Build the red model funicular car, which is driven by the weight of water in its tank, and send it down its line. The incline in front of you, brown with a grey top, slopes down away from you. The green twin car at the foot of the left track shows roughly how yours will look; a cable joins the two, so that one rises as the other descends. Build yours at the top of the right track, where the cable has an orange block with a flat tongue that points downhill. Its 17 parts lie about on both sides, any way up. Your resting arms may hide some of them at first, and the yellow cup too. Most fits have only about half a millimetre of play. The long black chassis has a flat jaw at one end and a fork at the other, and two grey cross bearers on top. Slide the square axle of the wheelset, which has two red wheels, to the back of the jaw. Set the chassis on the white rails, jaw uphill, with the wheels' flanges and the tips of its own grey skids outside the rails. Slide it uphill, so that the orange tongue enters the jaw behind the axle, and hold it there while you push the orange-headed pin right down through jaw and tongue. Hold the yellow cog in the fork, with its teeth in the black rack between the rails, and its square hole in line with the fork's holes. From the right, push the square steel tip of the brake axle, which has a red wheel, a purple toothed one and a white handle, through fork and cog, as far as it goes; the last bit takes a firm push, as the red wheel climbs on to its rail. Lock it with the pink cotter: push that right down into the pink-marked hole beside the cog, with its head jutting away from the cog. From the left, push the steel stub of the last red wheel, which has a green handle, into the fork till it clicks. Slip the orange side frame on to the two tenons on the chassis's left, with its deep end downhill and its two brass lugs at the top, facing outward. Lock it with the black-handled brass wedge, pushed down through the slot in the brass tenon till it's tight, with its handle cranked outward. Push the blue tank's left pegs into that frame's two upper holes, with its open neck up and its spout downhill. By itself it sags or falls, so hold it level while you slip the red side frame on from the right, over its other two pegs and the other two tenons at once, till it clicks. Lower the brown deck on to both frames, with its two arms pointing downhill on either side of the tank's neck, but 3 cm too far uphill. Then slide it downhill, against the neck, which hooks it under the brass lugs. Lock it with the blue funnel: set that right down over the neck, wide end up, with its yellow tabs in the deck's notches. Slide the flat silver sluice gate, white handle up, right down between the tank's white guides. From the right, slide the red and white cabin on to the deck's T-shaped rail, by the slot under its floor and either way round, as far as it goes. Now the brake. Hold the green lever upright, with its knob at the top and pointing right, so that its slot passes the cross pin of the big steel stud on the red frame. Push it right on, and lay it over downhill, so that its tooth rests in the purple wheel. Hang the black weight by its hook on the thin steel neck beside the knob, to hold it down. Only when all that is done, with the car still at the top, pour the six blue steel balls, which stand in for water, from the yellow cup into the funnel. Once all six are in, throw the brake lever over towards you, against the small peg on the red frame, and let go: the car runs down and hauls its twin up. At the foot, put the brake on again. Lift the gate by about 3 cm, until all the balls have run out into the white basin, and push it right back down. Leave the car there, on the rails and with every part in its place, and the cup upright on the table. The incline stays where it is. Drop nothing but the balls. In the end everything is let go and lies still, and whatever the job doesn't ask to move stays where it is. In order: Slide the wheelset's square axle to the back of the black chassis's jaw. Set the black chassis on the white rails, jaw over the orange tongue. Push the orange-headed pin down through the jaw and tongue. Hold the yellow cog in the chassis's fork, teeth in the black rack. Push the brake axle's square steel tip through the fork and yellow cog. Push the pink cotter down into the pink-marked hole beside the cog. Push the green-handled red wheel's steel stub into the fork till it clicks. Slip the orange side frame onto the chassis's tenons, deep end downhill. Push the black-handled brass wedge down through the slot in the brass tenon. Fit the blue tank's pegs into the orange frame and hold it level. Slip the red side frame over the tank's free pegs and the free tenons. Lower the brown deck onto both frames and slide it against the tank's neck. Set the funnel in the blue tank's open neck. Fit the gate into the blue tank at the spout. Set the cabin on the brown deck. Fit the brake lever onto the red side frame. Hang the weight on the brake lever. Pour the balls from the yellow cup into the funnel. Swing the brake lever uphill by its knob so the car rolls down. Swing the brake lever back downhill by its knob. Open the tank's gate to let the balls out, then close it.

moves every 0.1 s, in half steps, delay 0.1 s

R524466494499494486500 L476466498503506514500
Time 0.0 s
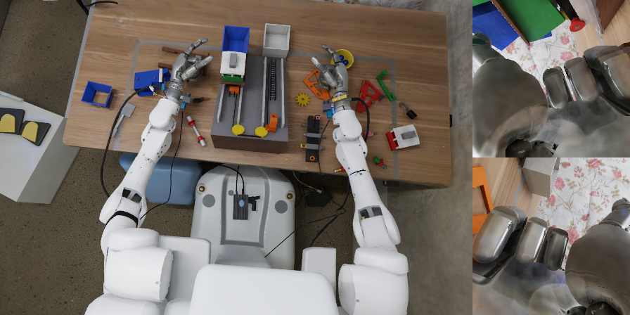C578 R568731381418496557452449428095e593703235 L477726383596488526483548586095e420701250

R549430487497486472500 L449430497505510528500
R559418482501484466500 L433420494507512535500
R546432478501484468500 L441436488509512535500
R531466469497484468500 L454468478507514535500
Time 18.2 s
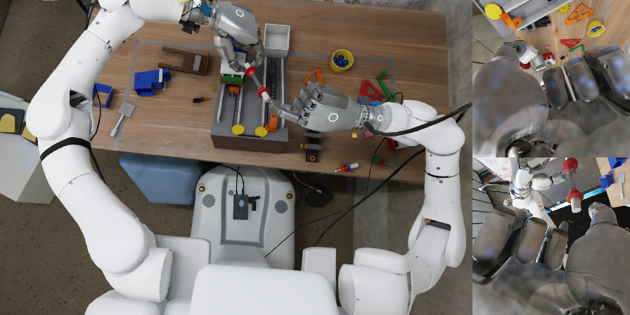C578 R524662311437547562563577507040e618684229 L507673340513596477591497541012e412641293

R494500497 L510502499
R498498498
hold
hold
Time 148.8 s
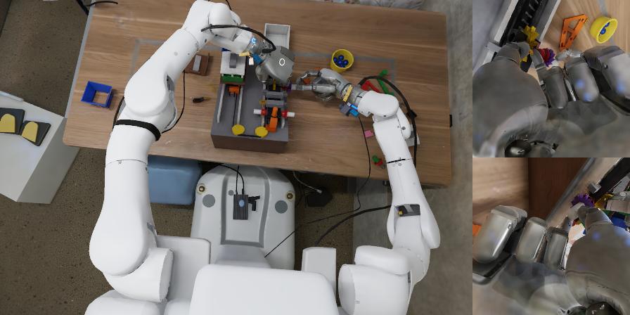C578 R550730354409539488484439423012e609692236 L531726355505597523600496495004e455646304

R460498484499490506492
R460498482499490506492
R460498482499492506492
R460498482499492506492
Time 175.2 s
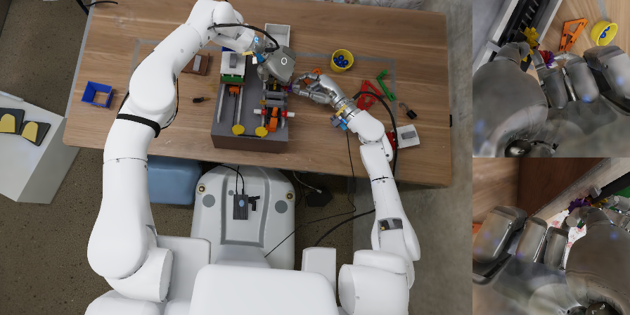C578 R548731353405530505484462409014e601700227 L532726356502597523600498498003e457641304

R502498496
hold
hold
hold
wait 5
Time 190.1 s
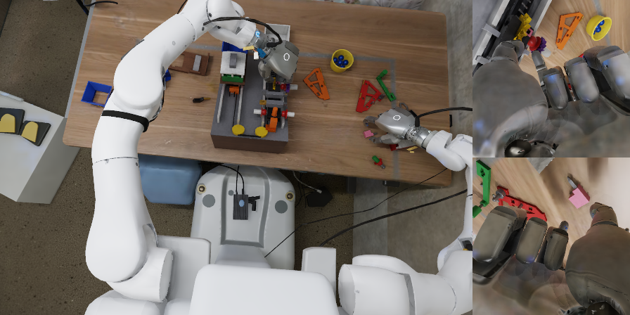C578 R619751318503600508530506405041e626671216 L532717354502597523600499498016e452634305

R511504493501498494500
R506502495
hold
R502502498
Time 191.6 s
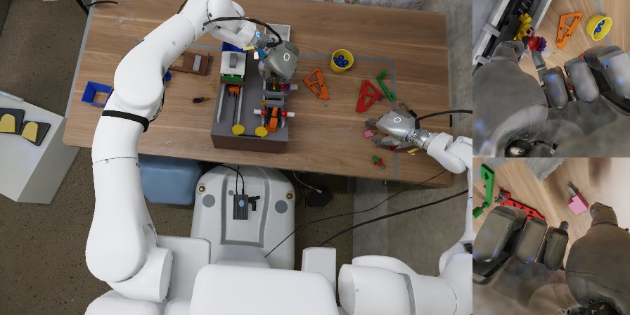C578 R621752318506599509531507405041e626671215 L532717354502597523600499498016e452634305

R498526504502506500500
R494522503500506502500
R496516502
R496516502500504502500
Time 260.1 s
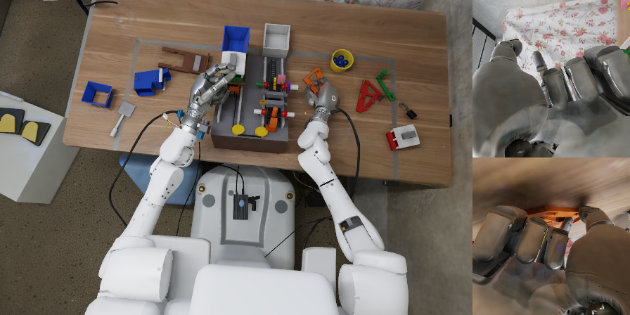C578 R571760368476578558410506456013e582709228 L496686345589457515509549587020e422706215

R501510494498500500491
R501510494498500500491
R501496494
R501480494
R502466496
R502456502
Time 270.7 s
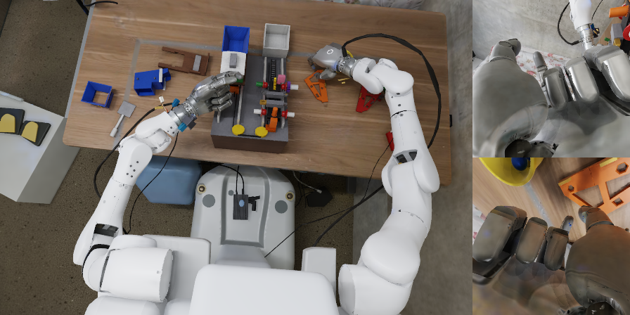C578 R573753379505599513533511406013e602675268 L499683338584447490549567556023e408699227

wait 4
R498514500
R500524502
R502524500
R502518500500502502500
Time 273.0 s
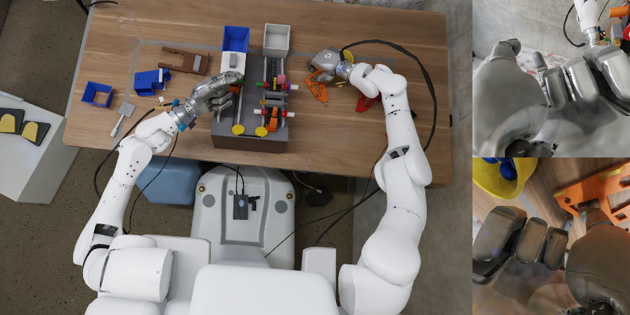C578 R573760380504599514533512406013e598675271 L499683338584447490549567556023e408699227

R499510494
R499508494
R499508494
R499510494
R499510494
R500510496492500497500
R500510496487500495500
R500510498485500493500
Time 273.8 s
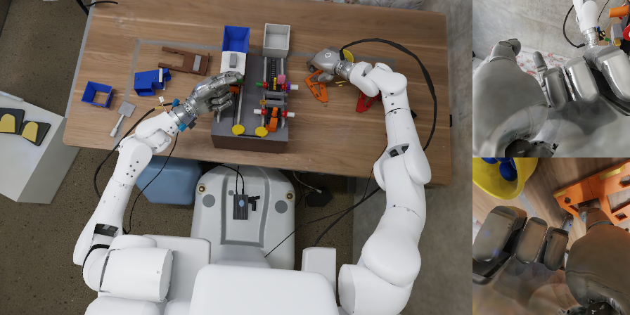C578 R573760380505599512533510406013e596674273 L499683338584447490549567556023e408699227

R500510498485500493500
R502508498489500495500
R502508498
R502508496
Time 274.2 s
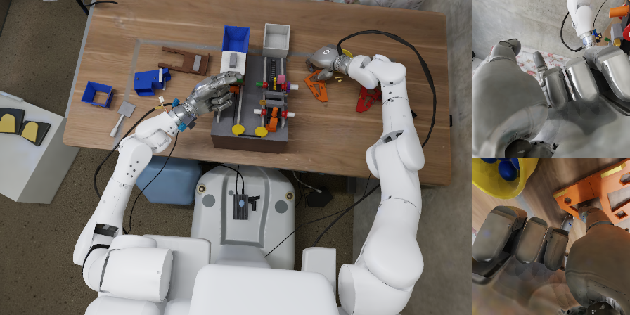C578 R573761380507600505533502406013e590669279 L499683338584447490549567556023e408699227

R502508496
R500508496
R500508496
R502508496
R502508496
R500508496
R502508496
R502508496
R502508496
R500508496
R500508496500500498486
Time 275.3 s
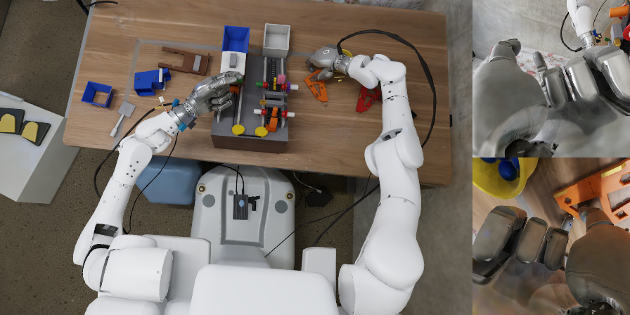C578 R573761380507600505533502406013e590668280 L499683338584447490549567556023e408699227

R502508496500500498486
R501508494
R503506494
R503506494
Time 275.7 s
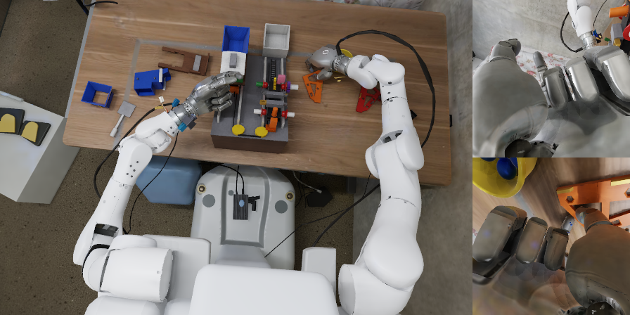C578 R573761380508600505533502406006e590669279 L499683338584447490549567556023e408699227

R504506496e494496505
R504506496e493496507
R504506496
R504506496
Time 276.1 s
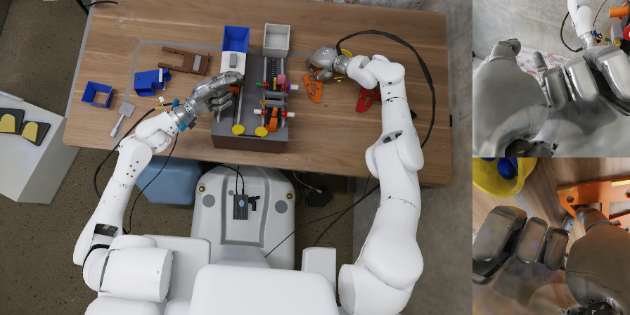C578 R573761380508600505533502406006e590669279 L499683338584447490549567556023e408699227

R504506496
R503506494
R503506494
R501506494e496496504
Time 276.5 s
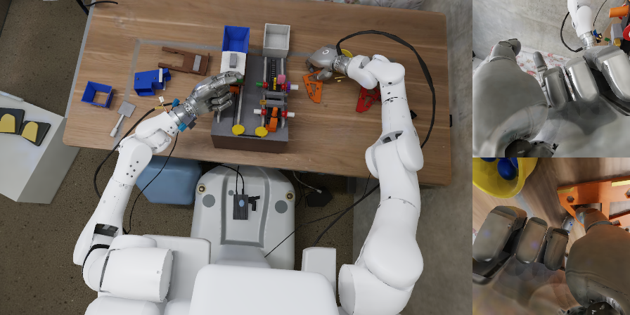C578 R573761380508600505533502406006e590669279 L499683338584447490549567556023e408699227

R502506496e495494507
R504506496e495494507
R504506496
R503506494
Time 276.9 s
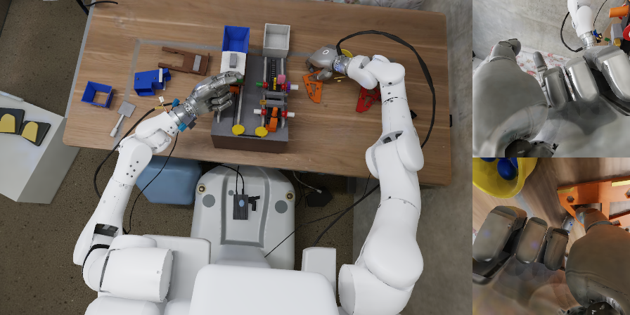C578 R573761381508600505533502406006e590669279 L499683338584447490549567556023e408699227

R503506494
R501506494e494496505
R502506496e495494507
R502506496e493494507
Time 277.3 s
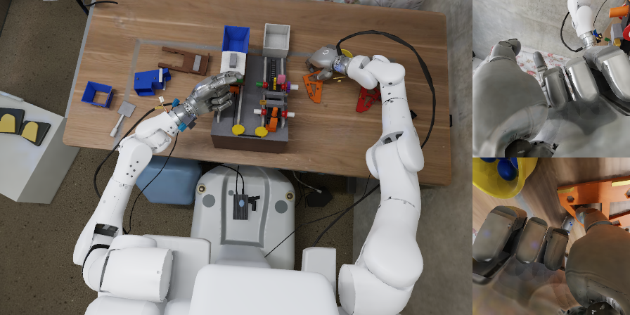C578 R573761380508600505533502406006e591670279 L499683338584447490549567556023e408699227

R504506496
R502506496
R503506494
R503506494
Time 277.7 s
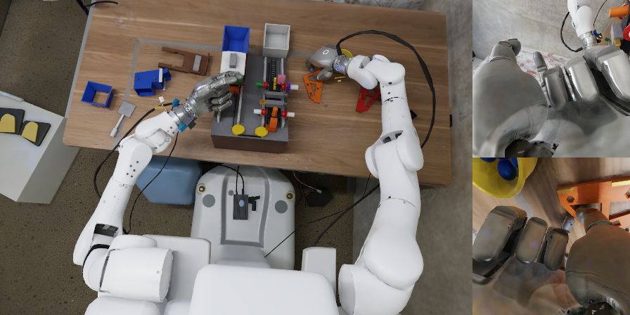C578 R573761381508600505533502406006e590669279 L499683338584447490549567556023e408699227

R501506494e496496504
R502506496e494494505
R504506496e495494507
R504506496
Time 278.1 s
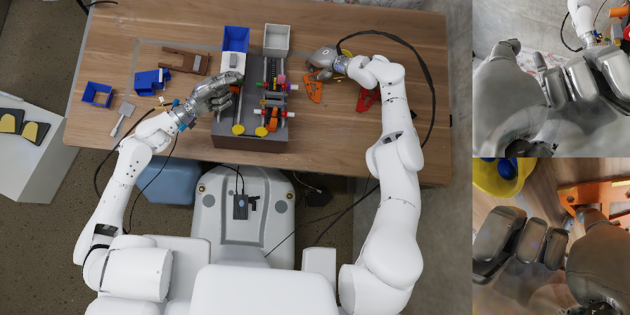C578 R573761380508600505533502406006e591670279 L499683338584447490549567556023e408699227

R503506494
R501506494
R501506494e494496505
R504506496e493494507
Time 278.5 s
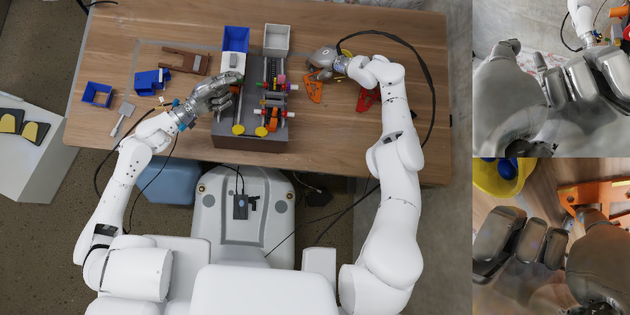C578 R573761380508600505533502406006e591670279 L499683338584447490549567556023e408699227

R502506496e493494507
R502506496
R501506494
R501506494
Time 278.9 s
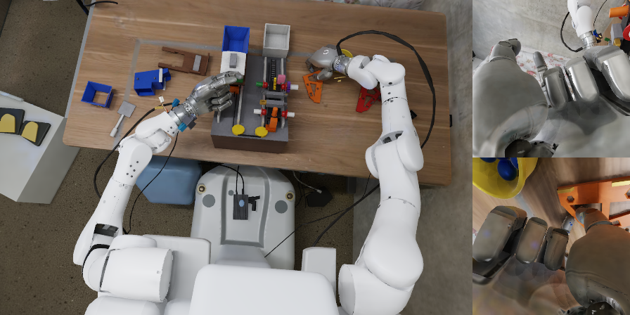C578 R573761380508600505533502406006e590669279 L499683338584447490549567556023e408699227

R501506494e494496505
R504506496e495494507
R502506496e493492507
R502506496
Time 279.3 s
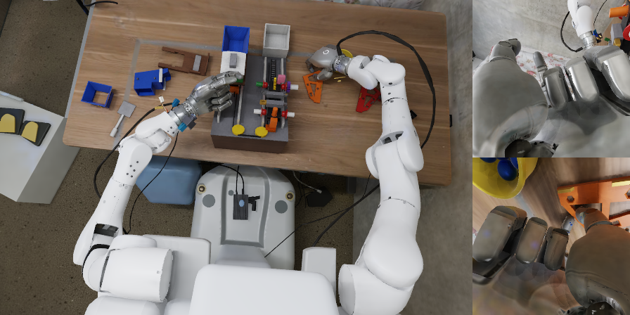C578 R573761380508600505533502406006e590670279 L499683338584447490549567556023e408699227

R501506494
R501506494
R501506494e494496505
R504506496e495494507
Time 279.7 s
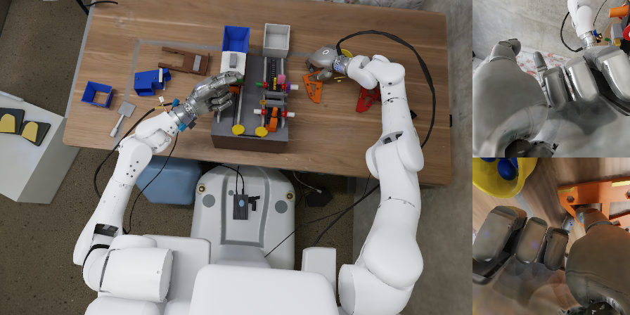C578 R573761380508600505533502406006e591670279 L499683338584447490549567556023e408699227

R502506496e493494507
R501506494
R501506494
R501506494e495494507
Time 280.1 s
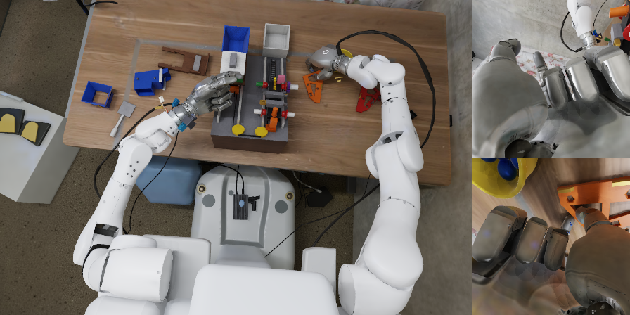C578 R573761380508600505533502406006e590670279 L499683338584447490549567556023e408699227

R504506496e495494507
R504506496e495494507
R504506496
R501506494
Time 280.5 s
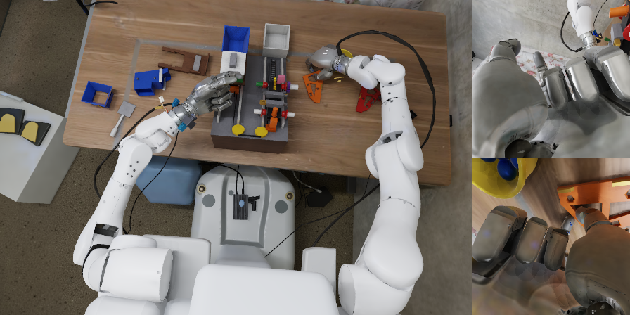C578 R573761380508600505533502406006e590670279 L499683338584447490549567556023e408699227

R501506494
R501506494e494496505
R502506496e493494507
R502506496e493492507
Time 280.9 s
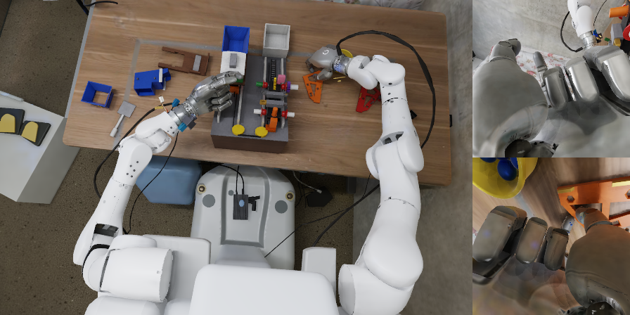C578 R573761380508600505533502406006e591670278 L499683338584447490549567556023e408699227

R502506496
R501506494
R503506494
R503506494e494494505
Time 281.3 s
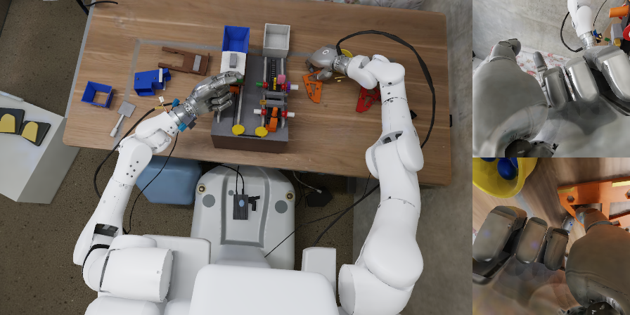C578 R573761381508600505533502406006e590670279 L499683338584447490549567556023e408699227

R504506496e495494507
R502494496e509504493
R502480496
R500470500
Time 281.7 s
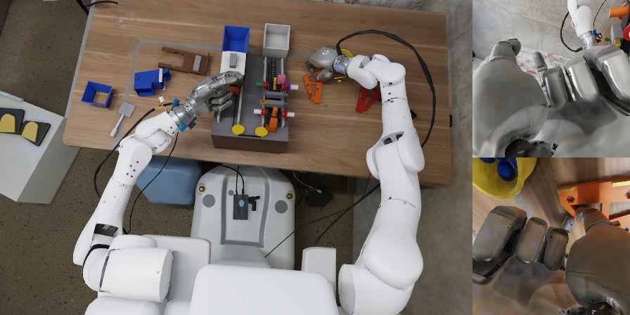C578 R573760380508600504533501406006e592670278 L499683338584447490549567556023e408699227

R496464504
R496464504
R498464504
R498476504
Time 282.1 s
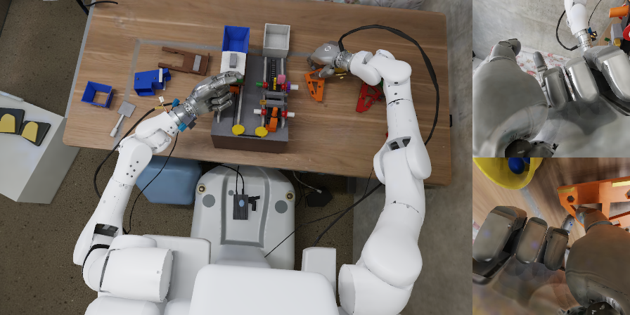C578 R573754380508600504533501406006e596671275 L499683338584447490549567556023e408699227

R500490504
R502498500
hold
hold
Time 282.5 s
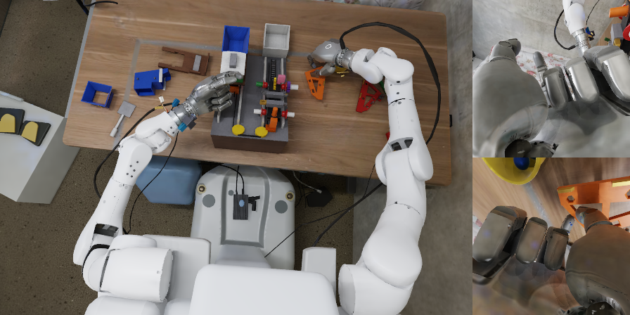C578 R573752380508600504533501406006e597671274 L499683338584447490549567556023e408699227

hold
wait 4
L486486477506500501500
L474472454510502503500
L466468441511502505500
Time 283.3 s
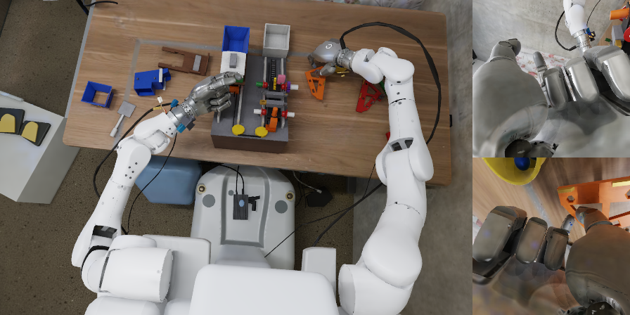C578 R573752380508600504533501406006e597671274 L498680335584447488549565558023e406698225

L475474448519502510500
L484474455530502515500
L491476467534504515500
L495476472534504515500
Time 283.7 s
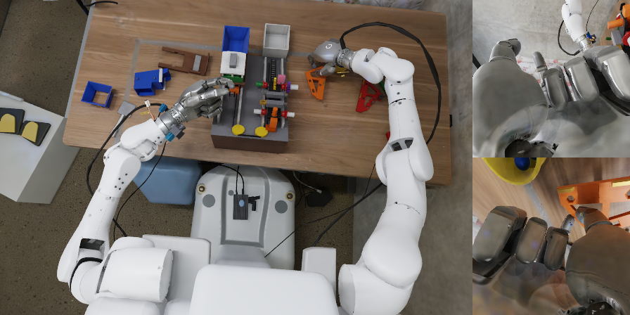C578 R573752380508600504533501406006e597671274 L494674326588457478545559567023e401693219

L498478478534504515500
L500476478536504515500
L502478480536504515500
L502478482534504515500
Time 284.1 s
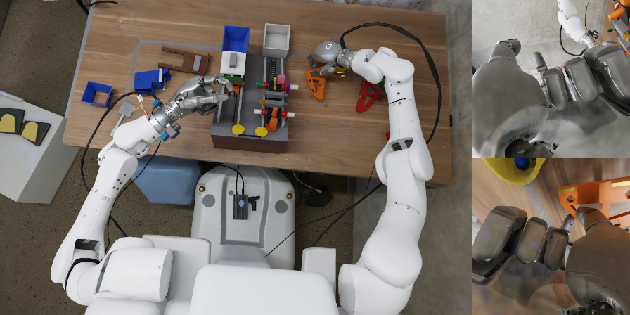C578 R573752380508600504533501406006e597671274 L494670321591474467542545579023e399691219

R487474491498500504498 L503480486529504513500
R476448484495498509498 L503482490527504512500
R472432483493498513498 L503484492525504510500
R472432483493498513498 L501486494523504510500
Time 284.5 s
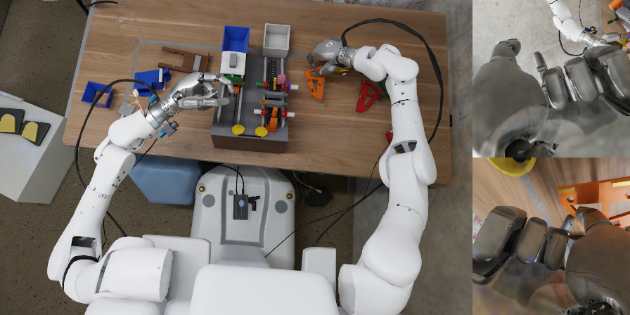C578 R569744377503600500533499406006e599672272 L494666318591491460540531586023e398690221

R474434482493498511498 L501488492523502510500
R472434481493498511498 L503488492523502510500
R470434481493500513498 L503486492523504510500
R472434483491500513498 L503484492525504510500
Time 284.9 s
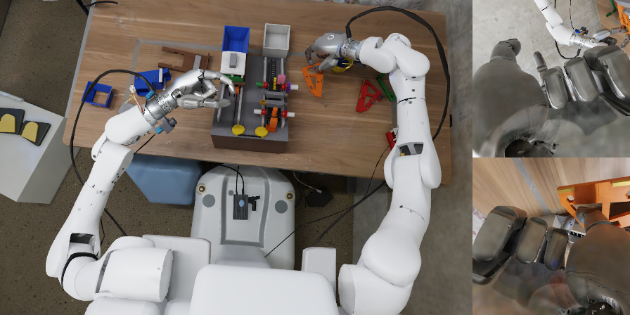C578 R564732373496600495534497406006e601671271 L495665317591502458540521589023e397689223

R472438481491498511498 L504486496525502510500
R472436483493498511498 L504488496523502510500
R468432481493498513498 L503488494523504510500
R470434481491500513498 L503488494523504510500
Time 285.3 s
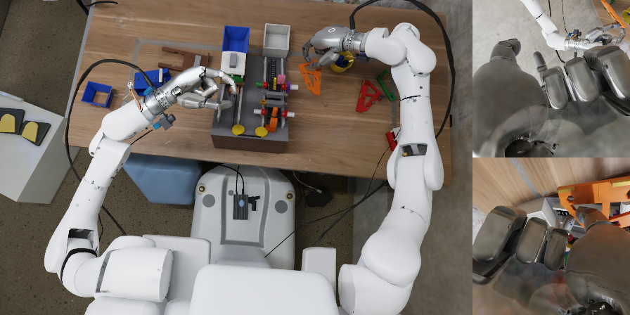C578 R558720369487598488536494407006e602671270 L496662315589516458541509591023e396689226

R470438479491500513498 L504488496523502510500
R468440477491498513498 L504488496525502510500
R468440477489498513498e516480499 L506488495525504510500
R466440477489500513498e520476498 L506488495523504510500
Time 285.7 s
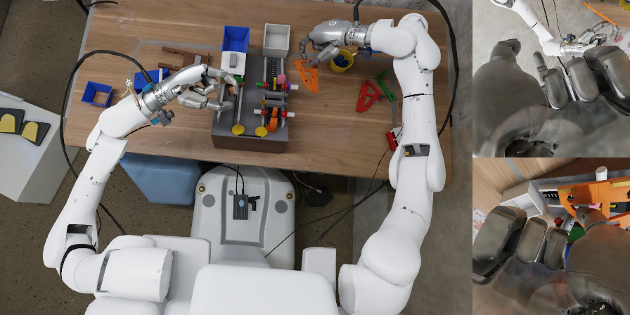C578 R552707364477596481538491408006e603670270 L497660314587529460543497590023e396688229

R468444475489498513498 L506488495523502512500
R461448472489496513498 L506488495523502512500
R461450472487498515498 L506486495525504510500
R455444470488498517498e518480494 L506488495525504510500
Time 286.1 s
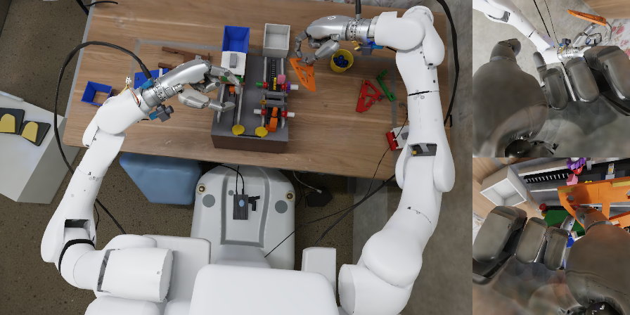C578 R545695359468591473540487409006e606667269 L498658313584542464545486588023e395686233

R455448470488498517498e522476494 L506490497523504510500
R457460468487498515498 L508490499525504512500
R450464464486498517498 L510490499525502512500
R454468464486498517498 L508488499523502510500
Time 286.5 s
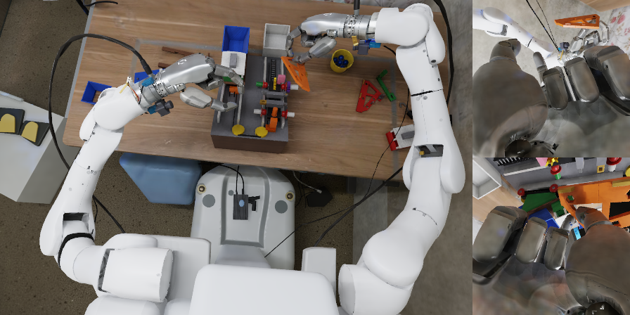C578 R536685352457583465543484411006e609665268 L499656313579554471548475584023e395685237

R452470462484498520498e513494491 L510488499525504510500
R448474461484496522498e513494489 L512490501527504512500
R457488468485496515498 L510492501523504510500
R452492464485498515498 L513492507523504510500
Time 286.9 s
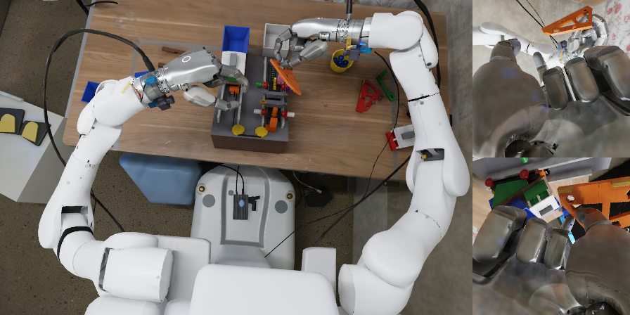C578 R526678345446572456547482414006e610665266 L501655313574564479552465578023e395683242

R450492464484498520498 L515496511525504510500
R454494464486496517498 L515494511523502508500
R466498475489498513498e503508490 L516500519515502507500
R472498481491500511498e507502491 L518506524508502503500
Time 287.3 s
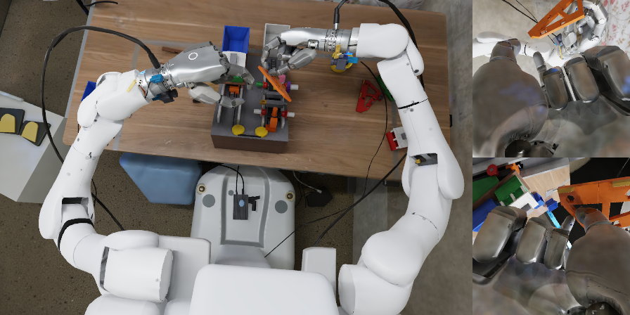C578 R518676339439560448551479416006e610668264 L504654315570571488556457571023e395682247

R478504482493500507498 L518510524506502501500
R480506484493498507498 L516506519504500502500
R485504487495498507498 L511504515504500502500
R485504491496500504498 L509504513
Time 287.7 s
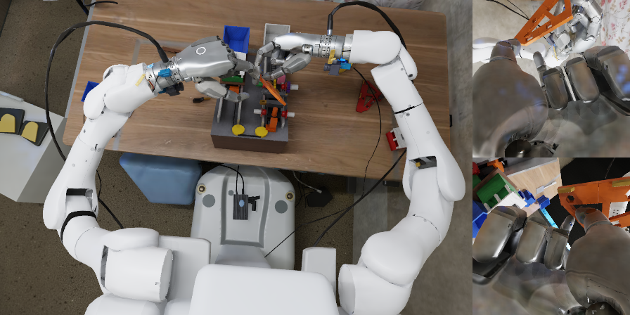C578 R514675335436554445553479418006e611669263 L507656319568573490558455568023e397682252

R487502493496500504498 L509504513502502500500
R487500491496500504498 L509504513502502500500
R487502493494500505498 L509504513504500502500
R489502493 L507504509
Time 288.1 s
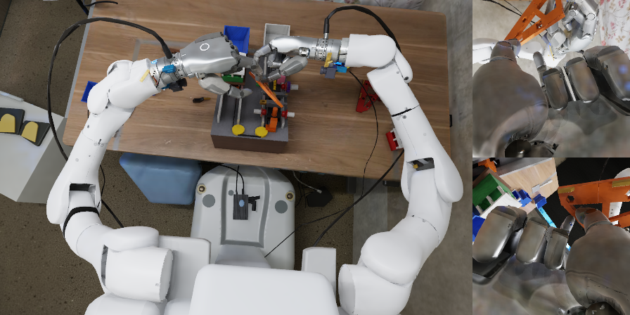C578 R512675334435551444553478418006e611671262 L508657321567573492558454567023e399682255

R494502499 L504500504
hold
hold
hold
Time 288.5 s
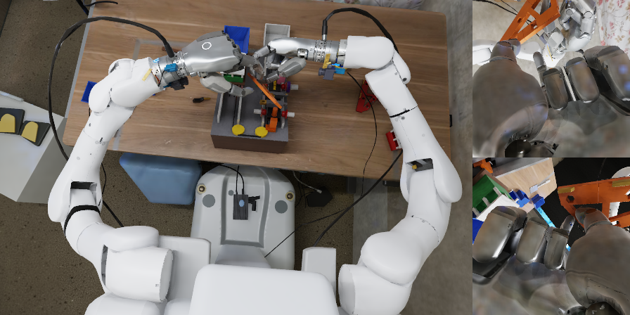C578 R511675333435550443554478419006e610671262 L509657322567574492558454567023e399682256

L510510499
L518518498
L520518494
L516516495
L514514495498502498500
